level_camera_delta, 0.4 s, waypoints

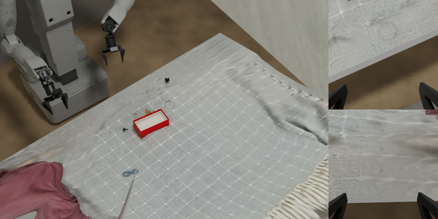R -578 1696 1481, 40 63 -67, -77 -17 -62, 89. L -291 1626 1794, 15 85 -51, -96 -1 -29, 89. Base. Camera 1817, 0 75 66, 100 0 0

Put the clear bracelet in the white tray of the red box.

R500500500500500500499 L500500500500500500499 B519497500
